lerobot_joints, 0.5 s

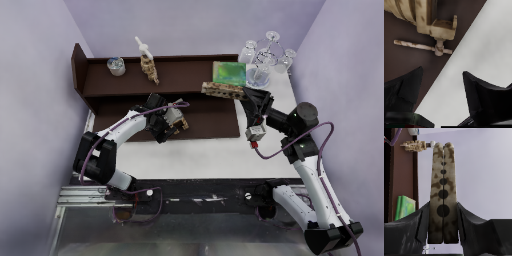R joints 14 46 49 2 -51 -84, 255 -128 404, 43 90 5, 3 -6 100, 44. L joints -22 85 53 -38 13 31, 265 183 74, 23 -32 -92, -82 -57 0, 70. Camera -167 39 971, 46 0 -89, 3 -100 2
{"right_j1.pos": 13.6, "right_j2.pos": 45.7, "right_j3.pos": 48.6, "right_j4.pos": 2.1, "right_j5.pos": -50.7, "right_j6.pos": -83.8, "right_grip.pos": 51, "left_j1.pos": -21.8, "left_j2.pos": 84.7, "left_j3.pos": 52.7, "left_j4.pos": -37.8, "left_j5.pos": 12.8, "left_j6.pos": 30.9, "left_grip.pos": 81}

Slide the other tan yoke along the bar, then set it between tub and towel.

{"right_j1.pos": 13.6, "right_j2.pos": 45.7, "right_j3.pos": 48.6, "right_j4.pos": 2.1, "right_j5.pos": -50.7, "right_j6.pos": -83.8, "right_grip.pos": 0, "left_j1.pos": -29.4, "left_j2.pos": 95.3, "left_j3.pos": 57.4, "left_j4.pos": -39.5, "left_j5.pos": 6.1, "left_j6.pos": 26.4, "left_grip.pos": 81}
